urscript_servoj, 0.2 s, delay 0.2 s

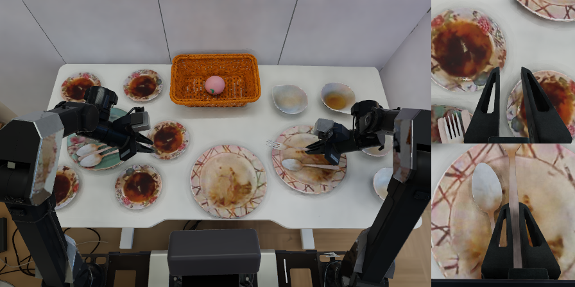R joints -10 128 -69 33 41 -84, 351 -287 70, 13 65 -75, 96 -26 -6, 10. L joints -8 120 -72 31 -39 66, 343 181 118, 7 -63 -77, -98 -19 7, 22. Camera 2 -2 856, 43 -1 -90, -1 -100 0
servoj([-0.1775, 2.2336, -1.2055, 0.5734, 0.7198, -1.4666]) # right
rq_move(228) # right
servoj([-0.1381, 2.0968, -1.2535, 0.5477, -0.6850, 1.1483]) # left
rq_move(196) # left

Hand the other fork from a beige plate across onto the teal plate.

servoj([0.2140, 2.1716, -1.2516, 0.5050, 0.6497, -1.1754]) # right
rq_move(255) # right
servoj([-0.4411, 2.1436, -1.4414, 0.4914, -0.6890, 0.9502]) # left
rq_move(182) # left
